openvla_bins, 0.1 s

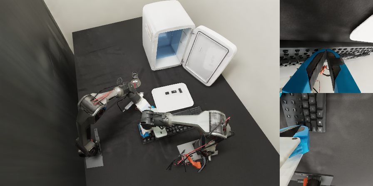R 15 233 913, 0 44 90, 29 86 -43, 3. L 109 170 958, 58 68 45, 72 -68 11, 0. Camera 955, -2 -48 -88

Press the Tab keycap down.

128 129 129 128 128 128 4 128 128 128 127 128 128 0
